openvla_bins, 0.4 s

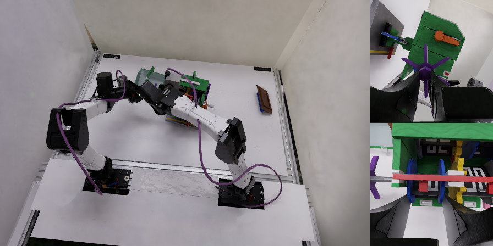R -56 -95 869, 19 -38 91, 96 25 -10, 52. L -176 -144 912, 84 -27 47, 13 -74 -66, 18. Camera 922, 2 -47 -88

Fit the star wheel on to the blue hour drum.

128 128 128 128 128 128 32 128 128 128 129 128 128 0
